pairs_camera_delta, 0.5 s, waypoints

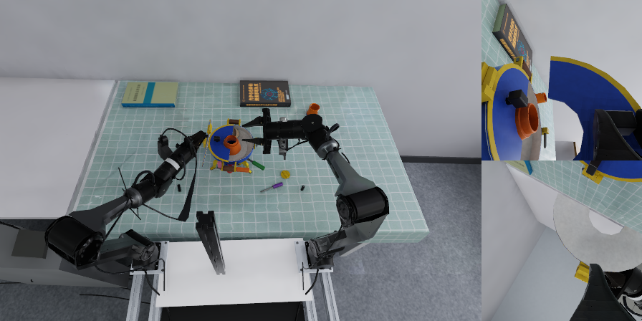R 20 -91 837, -88 2 48, 1 100 -3, 39. L -138 -79 864, 53 -68 51, 27 -43 -86, 24. Camera 968, 2 -52 -85

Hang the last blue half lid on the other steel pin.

R: position x=+90 y=+30 z=+17 rotation rx=+28.4 ry=+16.0 rz=-13.3 grip=+1 | L: position x=+91 y=-19 z=+15 rotation rx=-5.1 ry=-20.5 rz=+26.1 grip=-24
